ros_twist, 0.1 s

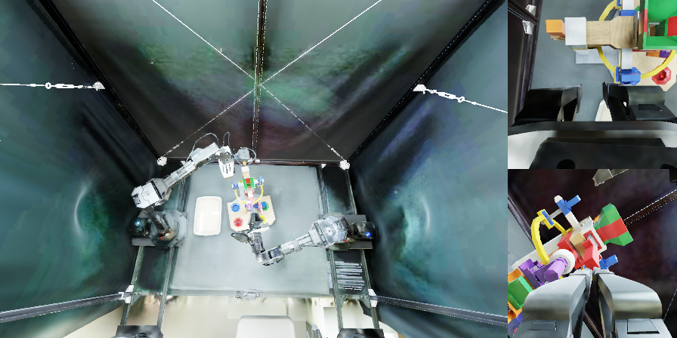R 55 0 236, 98 20 0, 10 -51 85, 0. L 235 112 293, 5 -24 -97, -98 -20 0, 21. Camera -218 19 1240, 44 -2 -90, 1 -100 2

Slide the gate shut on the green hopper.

right_twist: {linear: {x: 0.022, y: 0.005, z: 0.001}, angular: {x: 0.03, y: 0.00, z: 0.02}}
right_gripper: {position: 0.000}
left_twist: {linear: {x: 0.000, y: 0.000, z: 0.000}, angular: {x: 0.00, y: 0.00, z: 0.00}}
left_gripper: {position: 0.021}
